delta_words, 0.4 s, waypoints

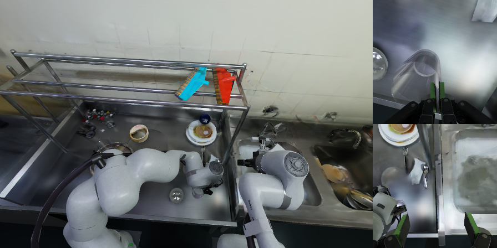R 327 698 369, 2 88 48, 100 0 -6, 87. L 132 1006 360, -5 99 10, 97 3 24, 7. Camera 1096, 1 74 67, 100 -2 0

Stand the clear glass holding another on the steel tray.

R open 1 L left 1 up 20 near 4 tipaway 0 close 7
